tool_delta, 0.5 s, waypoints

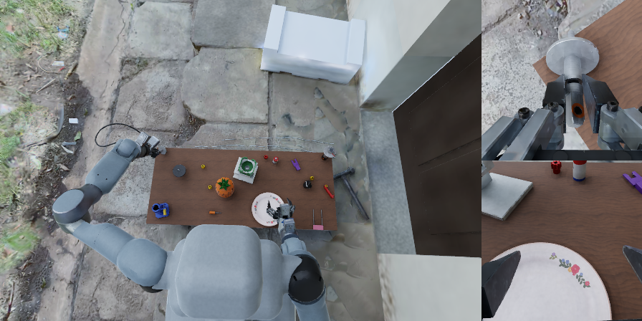R 180 1301 223, -10 59 80, 99 1 12, 92. L -449 1335 491, 16 94 31, 82 6 -57, 16. Camera 1529, 0 95 31, 100 0 0

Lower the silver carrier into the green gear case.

R561456513532487499469 L524528451494512502484
